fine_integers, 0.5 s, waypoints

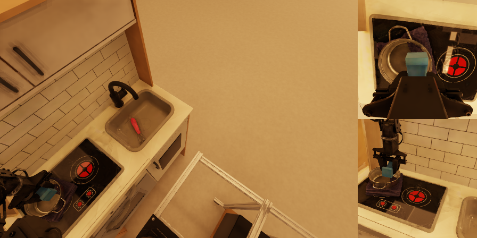R 320 64 77, 0 1 -100, 14 -99 -1, 29. Camera 10 -137 567, 29 -36 -88, -78 -62 0
32043,6402,7668,-31248,-2120,65,2882

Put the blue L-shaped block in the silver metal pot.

30899,8527,5683,-31193,-2346,-125,0
